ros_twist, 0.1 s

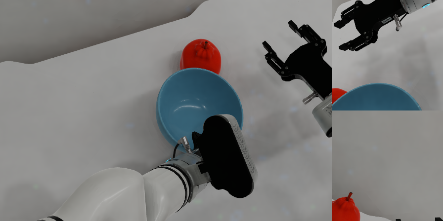R 503 -274 105, 98 16 -13, 19 -91 36, 50. L 367 -105 72, 34 -58 -74, -92 -5 -38, 6. Camera 134 84 801, 41 -16 -90, -37 -93 0

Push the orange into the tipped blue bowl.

right_twist: {linear: {x: 0.044, y: 0.037, z: -0.014}, angular: {x: -0.61, y: 0.10, z: 0.30}}
right_gripper: {position: 0.049}
left_twist: {linear: {x: 0.048, y: 0.094, z: 0.005}, angular: {x: 0.38, y: -0.20, z: -0.40}}
left_gripper: {position: 0.000}
